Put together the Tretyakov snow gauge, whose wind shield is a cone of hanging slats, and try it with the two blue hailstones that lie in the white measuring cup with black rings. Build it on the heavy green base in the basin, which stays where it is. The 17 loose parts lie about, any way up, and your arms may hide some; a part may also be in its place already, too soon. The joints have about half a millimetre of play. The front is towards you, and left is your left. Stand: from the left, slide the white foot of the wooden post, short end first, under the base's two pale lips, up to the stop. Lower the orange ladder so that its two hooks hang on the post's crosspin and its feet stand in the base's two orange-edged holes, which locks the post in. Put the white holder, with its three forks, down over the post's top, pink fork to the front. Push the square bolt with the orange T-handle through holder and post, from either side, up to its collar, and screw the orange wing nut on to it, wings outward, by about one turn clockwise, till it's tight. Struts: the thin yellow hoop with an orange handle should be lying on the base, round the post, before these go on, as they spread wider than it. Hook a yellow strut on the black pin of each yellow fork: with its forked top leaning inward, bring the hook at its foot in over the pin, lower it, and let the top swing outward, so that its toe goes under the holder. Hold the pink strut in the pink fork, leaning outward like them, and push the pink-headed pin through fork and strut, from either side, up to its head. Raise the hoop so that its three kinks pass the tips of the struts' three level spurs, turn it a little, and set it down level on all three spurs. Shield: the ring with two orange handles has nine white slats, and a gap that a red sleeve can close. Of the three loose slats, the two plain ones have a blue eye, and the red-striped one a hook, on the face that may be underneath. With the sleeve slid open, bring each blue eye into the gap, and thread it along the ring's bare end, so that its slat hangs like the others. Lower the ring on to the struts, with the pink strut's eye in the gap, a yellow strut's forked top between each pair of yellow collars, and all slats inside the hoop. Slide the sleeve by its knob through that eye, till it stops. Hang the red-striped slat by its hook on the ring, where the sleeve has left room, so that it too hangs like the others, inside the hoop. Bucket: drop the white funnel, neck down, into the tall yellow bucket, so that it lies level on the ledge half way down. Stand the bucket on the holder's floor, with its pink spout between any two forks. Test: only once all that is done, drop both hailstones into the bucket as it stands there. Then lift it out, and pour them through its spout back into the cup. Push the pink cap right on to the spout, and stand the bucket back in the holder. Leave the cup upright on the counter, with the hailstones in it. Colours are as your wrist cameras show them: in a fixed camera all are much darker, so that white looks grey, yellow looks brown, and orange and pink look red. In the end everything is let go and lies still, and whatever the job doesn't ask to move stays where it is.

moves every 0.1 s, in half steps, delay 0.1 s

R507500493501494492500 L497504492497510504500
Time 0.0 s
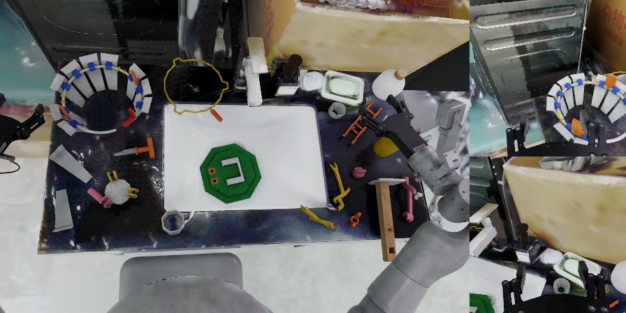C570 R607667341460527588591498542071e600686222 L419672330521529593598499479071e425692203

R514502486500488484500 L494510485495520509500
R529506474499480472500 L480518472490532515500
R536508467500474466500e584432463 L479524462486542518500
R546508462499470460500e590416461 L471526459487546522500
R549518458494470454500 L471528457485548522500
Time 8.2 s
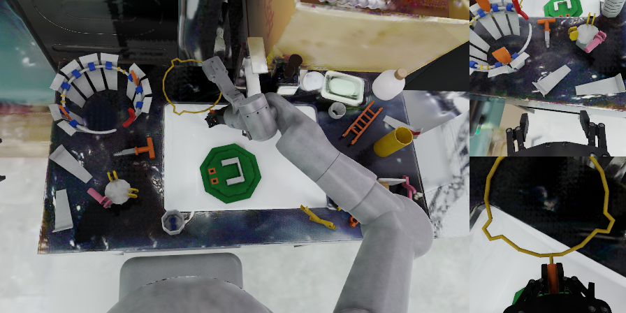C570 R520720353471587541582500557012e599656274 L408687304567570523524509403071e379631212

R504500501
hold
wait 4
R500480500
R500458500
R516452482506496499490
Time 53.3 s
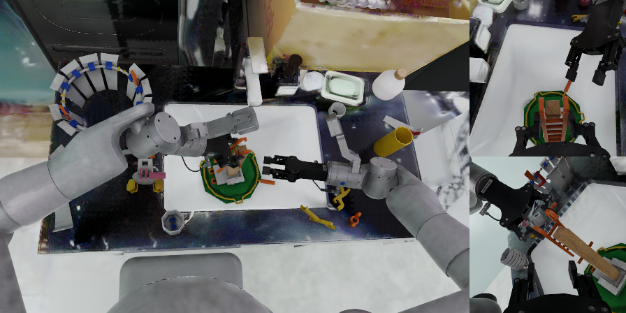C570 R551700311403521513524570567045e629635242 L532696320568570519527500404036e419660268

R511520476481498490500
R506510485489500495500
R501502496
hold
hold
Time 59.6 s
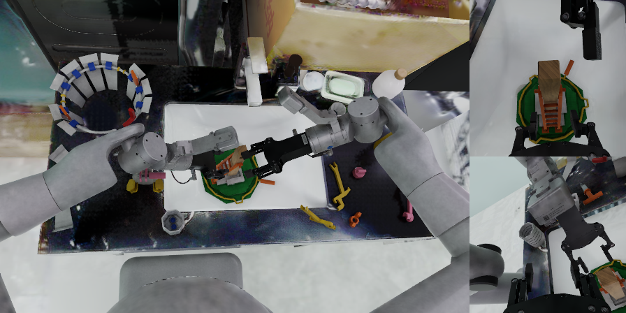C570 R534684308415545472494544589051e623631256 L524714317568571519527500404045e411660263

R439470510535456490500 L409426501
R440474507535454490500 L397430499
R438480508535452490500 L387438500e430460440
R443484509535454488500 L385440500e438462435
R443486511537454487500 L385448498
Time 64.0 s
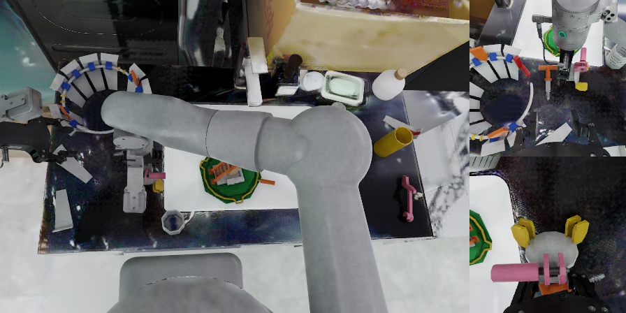C570 R478715314500600499400500494034e547615290 L443679313568571520528500404045e379631223

R500502498498500500468
hold
hold
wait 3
R500478498
R500456498
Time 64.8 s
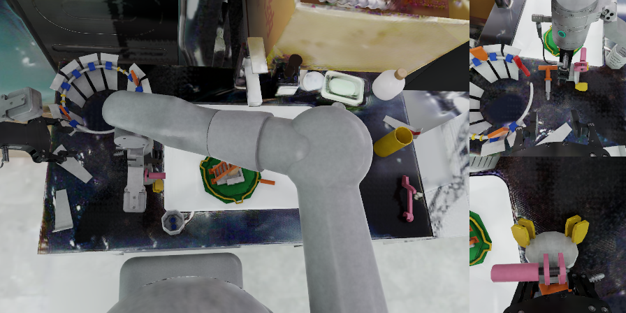C570 R478715313500600498400500494034e548615290 L443679313568571520528500404045e379631223

R505444505500516504490
R511448509497534506490
R526462511493546507490
R531474510489552505490
R535480510485554506490
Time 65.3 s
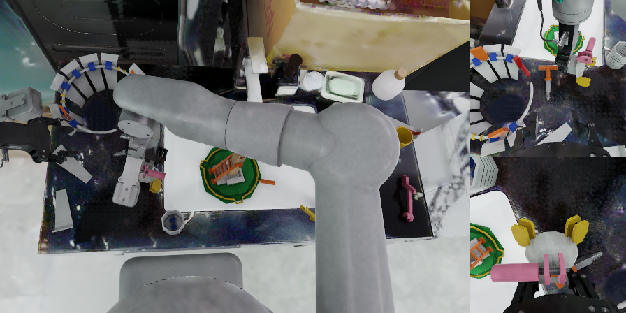C570 R482705313495600493402496521034e555611291 L443679313568571520528500404045e379631223

R533482508485554508490
R535486506481552510490
R533486506480552515490
R531488508482552516490
R531488506482552518490e579508486
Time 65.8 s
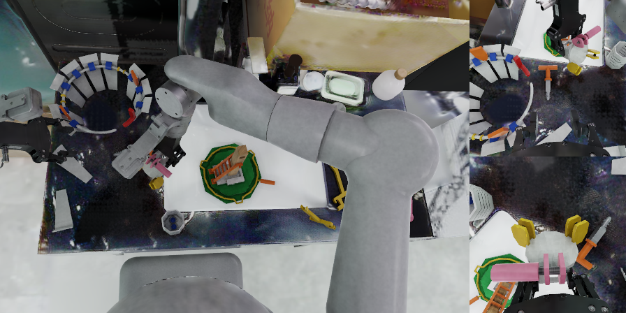C570 R490701314480596482424496565034e571612290 L443679313568571520528500404045e379631223

R531488506483550522490
R535490510485550524490
R533490506487550526490
R533490504487550528490
R533490504490550530490
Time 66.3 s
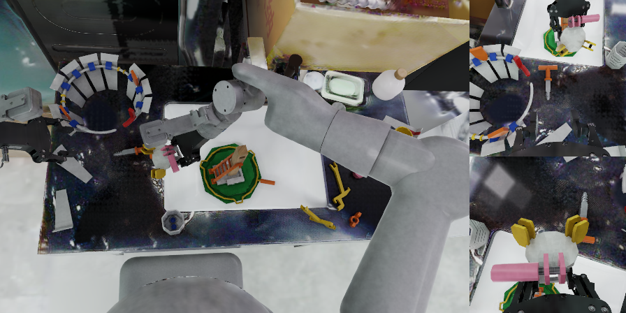C570 R496699315451586484462495592034e593618284 L443679313568571520528500404045e379631223

R535492506492550529490
R535492504496548529490e592552428
R537492504497548529490e585552421
R536494500500550530490
R538494499502550530490
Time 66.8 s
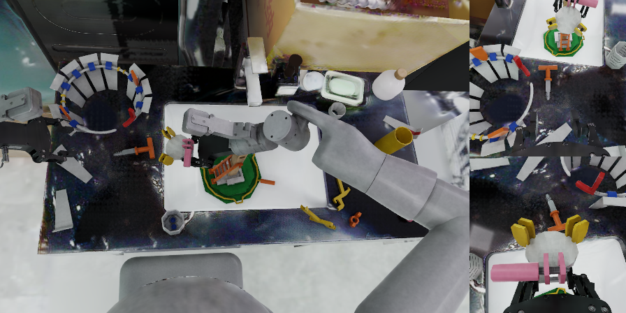C570 R504696317428569509507495600034e615628268 L443679313568571520528500404045e379631223

R540494499503550528490
R542494501507550525490
R542494499509550525490
R544494499511550523490
R548496496510550519490
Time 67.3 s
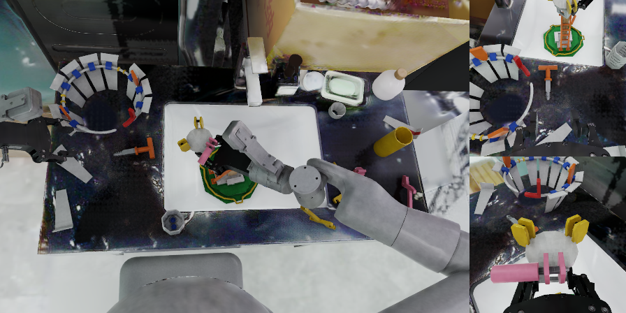C570 R514693320426547549553495585034e627633250 L443679313568571520528500404045e379631223

R548496496512550517490
R552496496512552515490
R554496495510552513490e499534490
R554496495507550511490e494540499
R552500494505548509490
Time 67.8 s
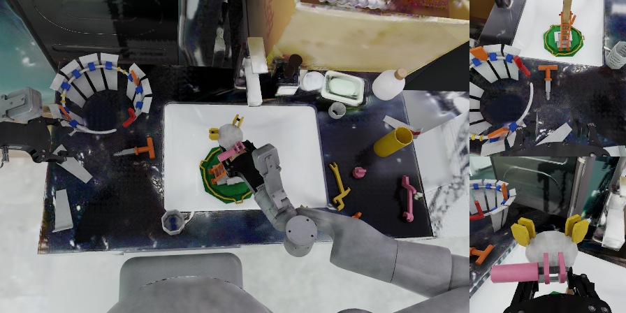C570 R529690322455529584588495548034e629637244 L443679313568571520528500404045e379631223

R535514494503532508490
R520524496501518510490
R514534500499510504490
R502536500
R498520500
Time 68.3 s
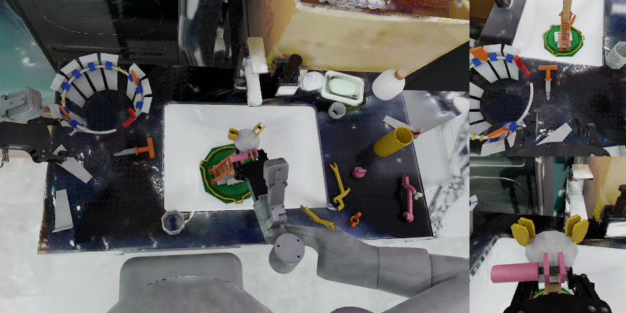C570 R537695321474526593596500527034e626644246 L443679313568571520528500404045e379631223

R498506500
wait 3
R502498502
R504498501
R504504500
R502510500
R500516500
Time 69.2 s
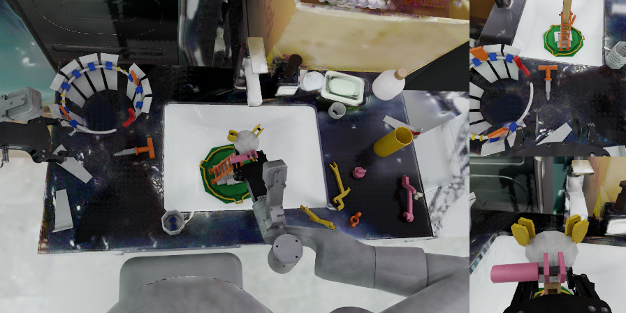C570 R537697321474526593596500527034e626646246 L443679313568571520528500404045e379631223

R498518498
R498516498
R498516498
R500516498
R500518498
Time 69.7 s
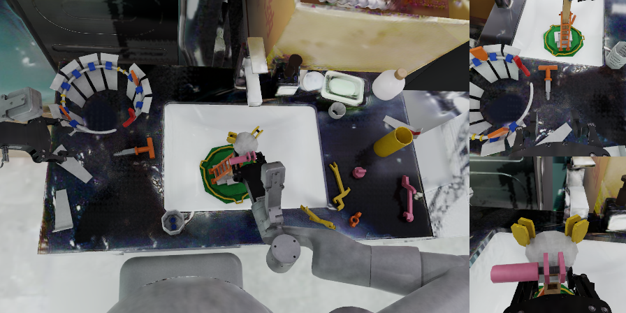C570 R537700322474526593596500527034e625647247 L443679313568571520528500404045e379631223

R500520498
R498522498
R500522498
R500514498e499510492
R500512498e501510490
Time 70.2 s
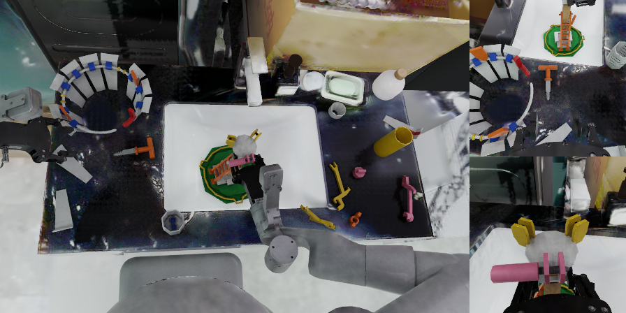C570 R537705322474526593596500527034e624649247 L443679313568571520528500404045e379631223

R500514498
R500516498
R498514498
R498510498
R498506498
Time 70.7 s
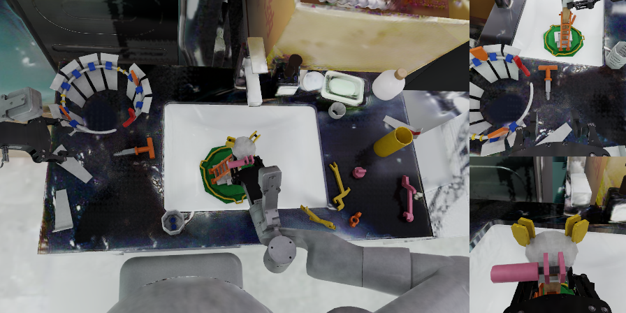C570 R537707321474526593596500527034e623651247 L443679313568571520528500404045e379631223

hold
hold
hold
R500502498498500498514 L508504503505508505478
R500502498498500498510 L515510504507516511478
R500498500500500500507 L527516507512526517486
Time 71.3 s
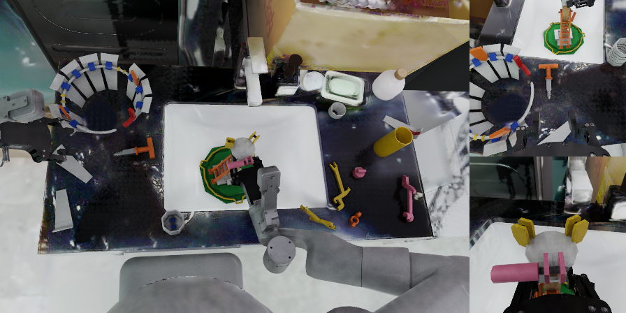C570 R537708321474527593596499527038e623651247 L443680313567572519524503403033e380631225

L533520510517534522500
R505494489 L540522511517540526500
R507492477 L542522511520542528500
R513492462 L544522513520542528500
R516490454 L544524513520542528500
